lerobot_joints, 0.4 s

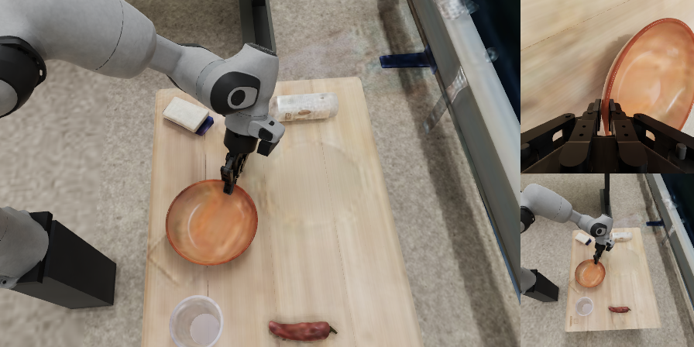R joints 22 34 -2 -107 -23 111 17, 510 96 66, -28 -51 -81, -37 -72 58, 9. Camera 558 -309 931, 3 45 -89, 100 -8 -1
{"j1.pos": 21.9, "j2.pos": 34.0, "j3.pos": -2.1, "j4.pos": -107.2, "j5.pos": -23.0, "j6.pos": 111.2, "j7.pos": 16.7, "grip.pos": 10}

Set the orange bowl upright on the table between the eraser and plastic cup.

{"j1.pos": 21.8, "j2.pos": 33.6, "j3.pos": -2.2, "j4.pos": -110.4, "j5.pos": -22.5, "j6.pos": 113.9, "j7.pos": 19.3, "grip.pos": 0}
